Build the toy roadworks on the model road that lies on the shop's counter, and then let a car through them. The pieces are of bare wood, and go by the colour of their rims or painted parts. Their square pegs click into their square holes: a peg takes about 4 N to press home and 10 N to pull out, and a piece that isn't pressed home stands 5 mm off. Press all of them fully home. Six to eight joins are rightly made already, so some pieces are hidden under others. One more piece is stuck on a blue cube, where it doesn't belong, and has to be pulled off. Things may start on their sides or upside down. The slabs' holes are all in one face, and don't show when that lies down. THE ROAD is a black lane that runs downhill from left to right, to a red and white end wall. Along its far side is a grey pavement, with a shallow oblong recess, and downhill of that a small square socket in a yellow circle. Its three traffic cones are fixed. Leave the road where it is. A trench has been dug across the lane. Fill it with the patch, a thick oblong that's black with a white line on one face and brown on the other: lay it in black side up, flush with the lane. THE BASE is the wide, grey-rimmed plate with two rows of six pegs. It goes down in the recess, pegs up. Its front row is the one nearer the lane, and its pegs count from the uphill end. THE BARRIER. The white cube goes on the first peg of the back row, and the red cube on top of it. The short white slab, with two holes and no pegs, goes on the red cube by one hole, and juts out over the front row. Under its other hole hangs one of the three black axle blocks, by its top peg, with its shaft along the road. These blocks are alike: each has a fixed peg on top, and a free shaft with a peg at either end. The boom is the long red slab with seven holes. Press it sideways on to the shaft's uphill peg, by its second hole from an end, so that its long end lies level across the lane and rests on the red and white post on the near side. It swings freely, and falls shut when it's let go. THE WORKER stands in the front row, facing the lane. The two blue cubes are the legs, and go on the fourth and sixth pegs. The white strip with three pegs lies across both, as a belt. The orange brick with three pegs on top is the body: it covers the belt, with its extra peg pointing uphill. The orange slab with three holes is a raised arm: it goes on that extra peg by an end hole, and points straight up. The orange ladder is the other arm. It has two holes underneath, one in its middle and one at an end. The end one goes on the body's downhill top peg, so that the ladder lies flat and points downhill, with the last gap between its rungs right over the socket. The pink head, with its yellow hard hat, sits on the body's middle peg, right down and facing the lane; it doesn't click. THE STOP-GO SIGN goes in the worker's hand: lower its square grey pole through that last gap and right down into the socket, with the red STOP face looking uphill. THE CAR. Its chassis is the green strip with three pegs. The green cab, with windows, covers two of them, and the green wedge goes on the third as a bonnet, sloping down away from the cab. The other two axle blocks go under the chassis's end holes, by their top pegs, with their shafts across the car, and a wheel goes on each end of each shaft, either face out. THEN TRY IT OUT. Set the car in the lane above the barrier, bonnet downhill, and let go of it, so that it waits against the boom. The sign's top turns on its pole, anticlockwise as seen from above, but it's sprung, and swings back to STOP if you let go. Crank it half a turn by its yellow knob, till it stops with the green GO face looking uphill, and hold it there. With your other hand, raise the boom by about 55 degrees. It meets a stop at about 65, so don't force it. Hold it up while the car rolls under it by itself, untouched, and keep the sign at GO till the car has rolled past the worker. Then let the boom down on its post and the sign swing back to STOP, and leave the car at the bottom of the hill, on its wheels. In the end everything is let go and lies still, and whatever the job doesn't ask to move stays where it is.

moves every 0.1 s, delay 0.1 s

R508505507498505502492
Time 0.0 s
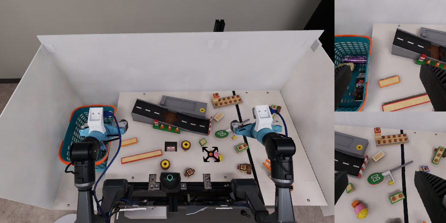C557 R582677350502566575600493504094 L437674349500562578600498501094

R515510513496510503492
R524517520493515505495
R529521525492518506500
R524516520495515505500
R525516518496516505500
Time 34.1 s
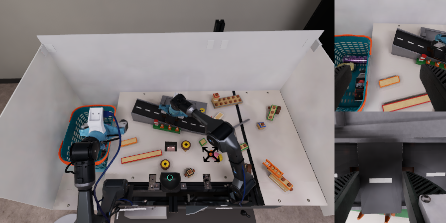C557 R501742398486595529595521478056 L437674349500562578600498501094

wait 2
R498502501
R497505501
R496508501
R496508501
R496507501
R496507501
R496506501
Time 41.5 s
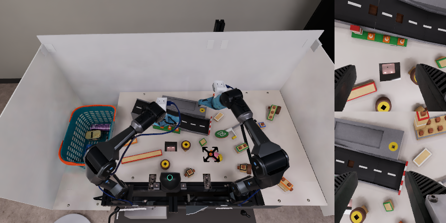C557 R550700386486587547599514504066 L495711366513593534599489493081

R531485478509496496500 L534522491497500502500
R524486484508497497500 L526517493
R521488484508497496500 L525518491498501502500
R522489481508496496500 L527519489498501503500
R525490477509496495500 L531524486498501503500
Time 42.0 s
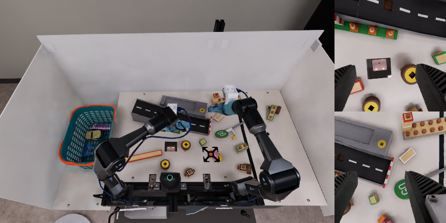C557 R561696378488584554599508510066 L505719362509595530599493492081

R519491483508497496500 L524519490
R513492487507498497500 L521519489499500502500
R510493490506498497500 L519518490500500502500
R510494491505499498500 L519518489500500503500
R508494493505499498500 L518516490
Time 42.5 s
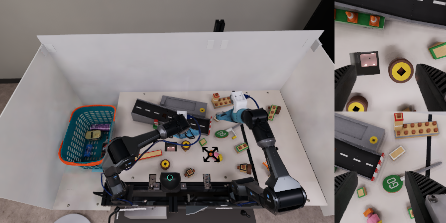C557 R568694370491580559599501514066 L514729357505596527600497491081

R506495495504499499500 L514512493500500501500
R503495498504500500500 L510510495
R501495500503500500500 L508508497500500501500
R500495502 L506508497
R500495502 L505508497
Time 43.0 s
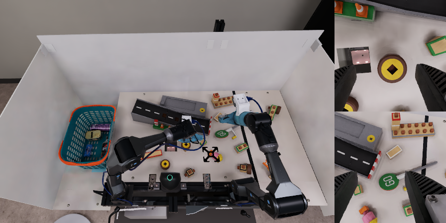C557 R570694368491579560599499515066 L518734354503597526600499491081

R499495502 L505507497
R500495502 L505508497
R500496502 L504509497500500501500
R500497502 L501507497
R500498501 L500505498
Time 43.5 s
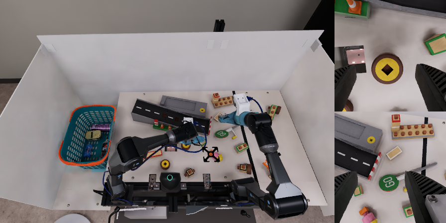C557 R570693369491578561599499515066 L520737353503597526600500491081

L500503499
L500502499
L499502499
hold
hold
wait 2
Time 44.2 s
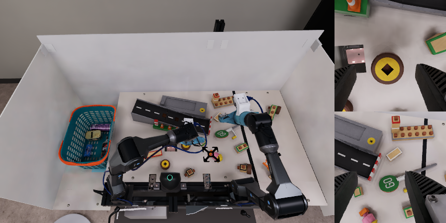C557 R570693369491578562599499515066 L520737353502597526600500491081

hold
L501505498
L502509496500500501500
L502512495
L501508496501500501500
L501507499
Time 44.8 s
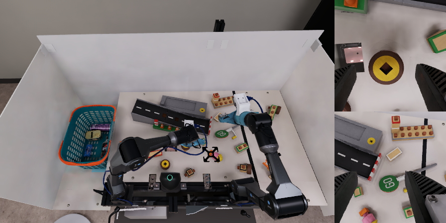C557 R570693369491578562599499515066 L521740351501597526600501491081

L501506501
L501508502
L500509501
L500509501
L500505501
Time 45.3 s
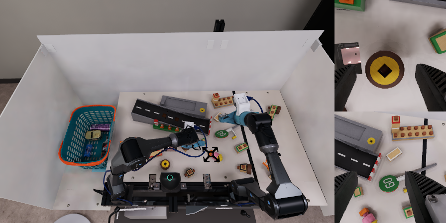C557 R570693369491578562599499515066 L521743351501596527600502491081

L500502501
hold
hold
L500500501500500500460
L500500501500500500460
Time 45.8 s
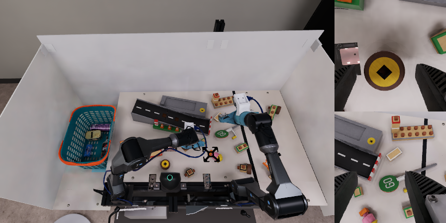C557 R570693369491578562599499515066 L521744351501596527600502491074

L500500501500500500460
L500500501500500500460
L499500501500500500460
L500500501500500500460
hold
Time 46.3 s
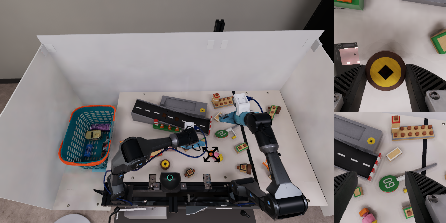C557 R570693369491578562599499515066 L521744351501596527600502491051

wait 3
R490499502501493499495 L497493502
R480498505502486498495 L495486504499498500490
R472497506503481498500 L483483511498494500490
R468497507504479498500 L472481517498490499490
R473499507503483498500 L472484514498491499490
R475500506503484498500 L467487510495491497490
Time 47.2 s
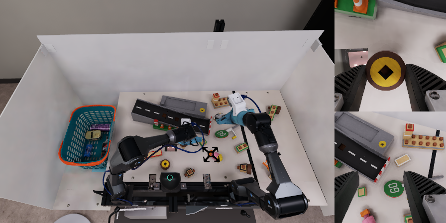C557 R563692370481576563595497532062 L516741356500596526600501497051

R475500506503484498500 L462489506491491496490
R475500506503484498500 L462490502489491495490
R470500506505482498500 L467491496487493491490
R466499506506479498500 L472491490485495488490
R463499505507477498500 L483490485485498483490
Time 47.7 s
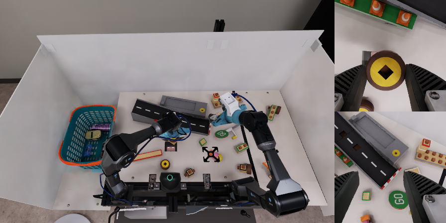C557 R554691371469572562585492552062 L502737359504599515599495509051

R462501504507477498500 L493488484487500480490
R462501503508477498500 L504483487491501477490
R462502502509477498500 L511479491494501476490
R462503501509478498500 L516474498497501475490
R463503501510478498500 L518470502500500474490
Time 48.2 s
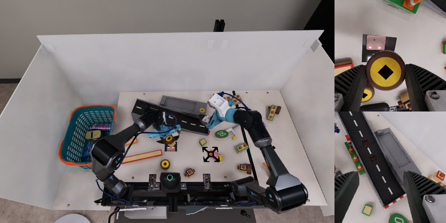C557 R539688372452565559565482574062 L500733355530595500595470513051

R463504501511479499500 L519464509503498475490
R464504501512479499500 L519459513505496475490
R466506500512481499500 L516456518507495478490
R469507500512483499500 L512455520508494480490
R475508500509487499500 L509461517507494484490
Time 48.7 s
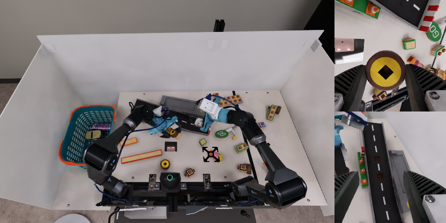C557 R526688372437556554542467584062 L505721360558582505580442515051

R478510501508489499500 L507458519507493486490
R480512501508490499500 L505454521508493487490
R480514502509491499500 L504451522508492487490
R485512501506493499500 L503462515506494490490
R491510501502496499500 L502466512505494492490
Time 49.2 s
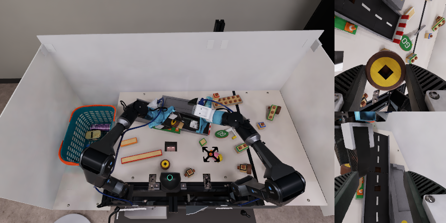C557 R518690373430549552529454584062 L507708368568571518569430517051

R495507500 L500468510504494494490
R496507499 L500468511503494494490
R497507499 L499470510504495494490
R497507499 L499476507503496496490
R497506499 L499479504502497496490
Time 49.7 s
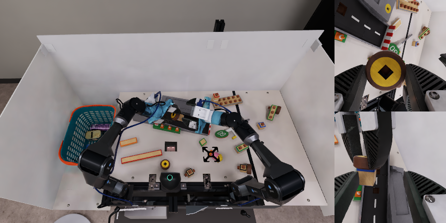C557 R517691373429548551528452583062 L507699372571566525564425519051

R498504499 L499480504502497496490
R499503499 L499481503502497497490
L499481502502497497490
L499481502502497497490
L499481502502498497490
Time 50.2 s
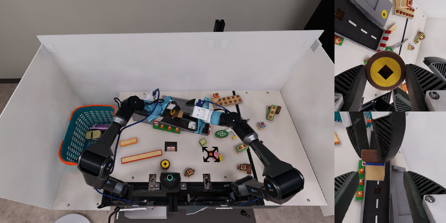C557 R516692373429549550527453584062 L506696374571565529561424521051

L499484501502499498490
L500487499
L500490497
L500491497
L501491497
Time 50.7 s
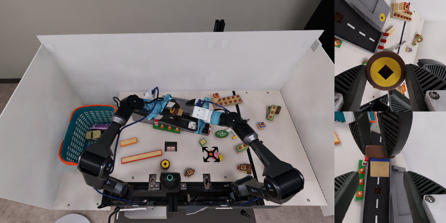C557 R516692373429549550527453584062 L505694375570564530561423521051

L501491497
L501492497
L501494498
L501496499
hold
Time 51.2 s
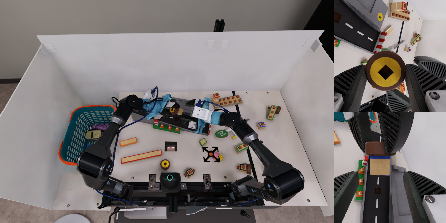C557 R516692373429549550527453584062 L505692375571563531560423520051

hold
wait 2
R493505503500501501500
R488509506500502502500
R486511509500502502500
R492506510501503502500
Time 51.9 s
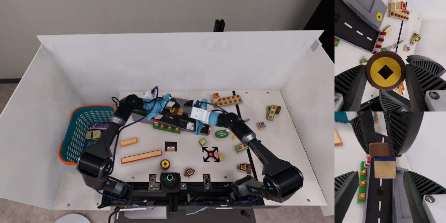C557 R514694373428549549527455585062 L506691375571563531560422520051

R494503511502503501500
R495501510502502501500
R494502510
R495501509
R495500509
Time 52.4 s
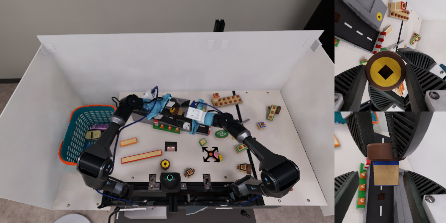C557 R510697375428548549528455585062 L506691375571563531560422520051

R495499509502502500500
R495498510502502500500
R497496509503502500500
R499494507503502501500
R500492506503502501500
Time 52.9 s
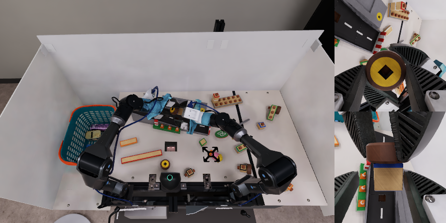C557 R508700376428549549528456585062 L506691375571563531560422520051

R500493505502502501500
R501494505
R501494505
R501494505
R501496503
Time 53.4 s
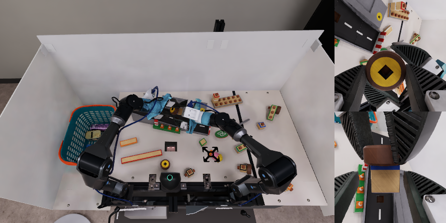C557 R508699377428548551529455584062 L506691375571563531560422520051

R500498502
R500500500
hold
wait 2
R500500500500500499460
R500500500500500499460
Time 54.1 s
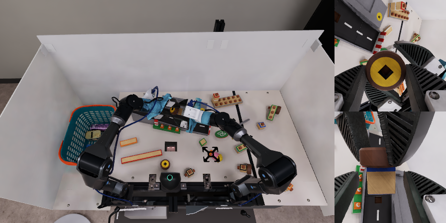C557 R508698378429547551530454584055 L506691375571563531560422520051

R500500500501500500460
R500501499500499500470
R500501499500499500470
R500501499500499500470
R499501498
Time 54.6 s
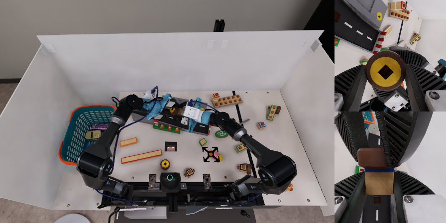C557 R508698378429547552530454583031 L506691375571563531560422520051

R499501498
R500501498
R500501498
R500501498
hold
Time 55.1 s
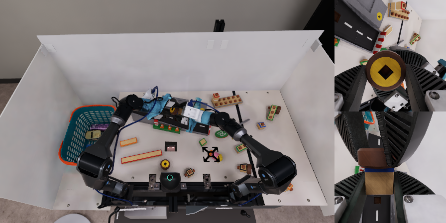C557 R508698378428547552530454583031 L506691375571563531560422520051

R504507501499501498490 L497496503502498499490
R508512504499502497490 L495491506504497499490
R511517506498503496490 L493487508505497499490
R514522507498504495490 L491483510507496499490
R514522506498503495490 L491483511507496499490
R516525507497504494490 L490480512508495498490
R518527508497505493490 L489477513508494498490
R519529509496505494490 L488476514509494498490
R521531510496505493490 L487474515510494498490
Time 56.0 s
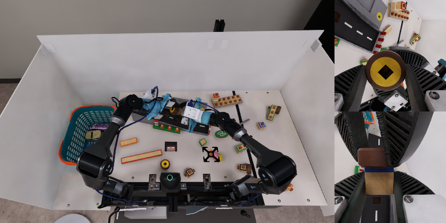C557 R508698378428547552530453583031 L506691375571563531560422520051

R520531509496505493490 L487474514513496498490
R520530509496506493490 L488473513516499498490
R520530509496506493490 L487474516509493498490
R520530509496506494490 L486475518501487498490
R519530509496506494490 L487474516505490499490
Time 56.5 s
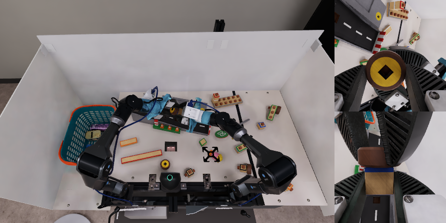C557 R509698379429547552529452583031 L505691375571563531560422520051

R517528508496505494490 L489476513510495498490
R504507504 L496490504508501500490
R498489504502501502490 L499500501504502501490
R497486503502501503490 L499504499
R497487502502501503490 L499504499
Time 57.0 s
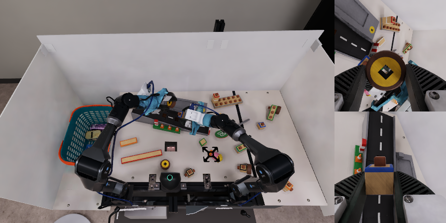C557 R514709380436556552528454584031 L502683379570558541557419516051

R497490501 L499504499
R498493500 L499503499
R498495499 L499502500
R499496499
R499498499
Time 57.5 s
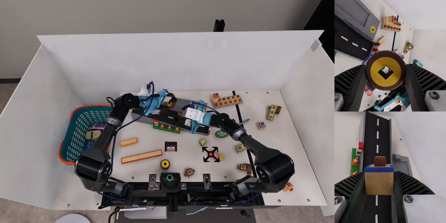C557 R514707381435554554530454583031 L502684379570558541557420516051

hold
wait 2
R508504505500501498490
R516507510499502496490
R527512515498503495490
R535517518497504493490
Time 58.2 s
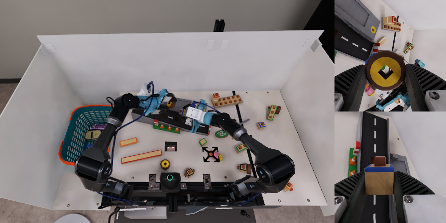C557 R517707383437554555532453582031 L502684379570558541557420516051

R531520515496503493490
R532522512495503493490
R535523511495503493490
R539524512494503493490
R527520508495502494490
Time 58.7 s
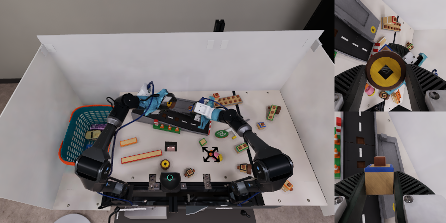C557 R531711390445559559536453581031 L502684379570558541557420516051

R528520506494502494490
R533521505494502494490
R541523507493504494490
R530519504494502495490
R530519502493502495490
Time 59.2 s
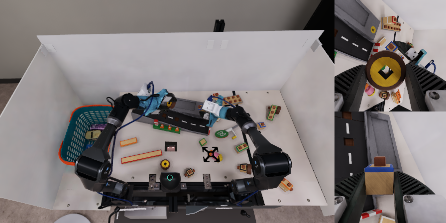C557 R544715394453565559538454580031 L502684379570558541557420516051

R533520500492502495490
R541523500491504495490
R530520498493502496490
R530520496493503497490
R534520495492503497490
